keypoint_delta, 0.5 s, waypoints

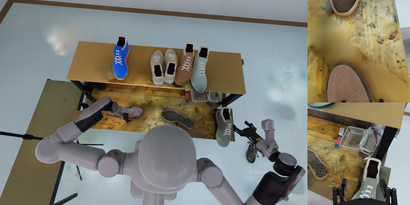R 508 805 157, -21 60 78, 97 0 26, 69. L -158 1031 273, 35 94 4, -12 9 -99, 69. Camera 1067, 1 94 34, 100 -2 0

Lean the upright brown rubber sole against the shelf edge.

L437473516501501497501499506
